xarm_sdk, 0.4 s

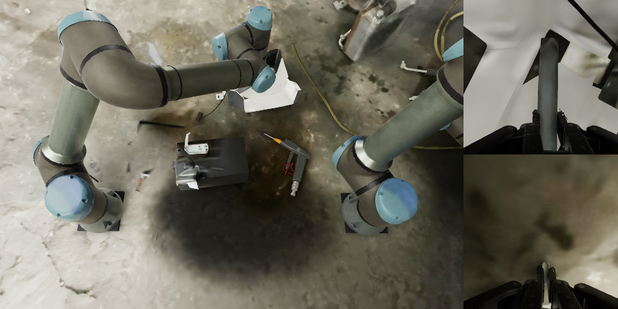R 421 -722 19, 41 3 -91, -8 100 0, 7. L 509 -79 42, 0 0 -100, 81 59 0, 22. Camera -169 -2 976, 37 0 -93, 1 -100 0
right.set_servo_cartesian([421.2, -722.1, 18.8, -179.9, 24.1, -175.4])
right.set_gripper_position(65)
left.set_servo_cartesian([509.3, -78.7, 41.9, -179.8, -0.1, 126.3])
left.set_gripper_position(213)

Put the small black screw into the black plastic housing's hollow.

right.set_servo_cartesian([410.0, -722.5, 43.1, -179.9, 24.1, -175.4])
right.set_gripper_position(0)
left.set_servo_cartesian([509.5, -79.1, 37.0, -179.8, -0.2, 126.6])
left.set_gripper_position(411)
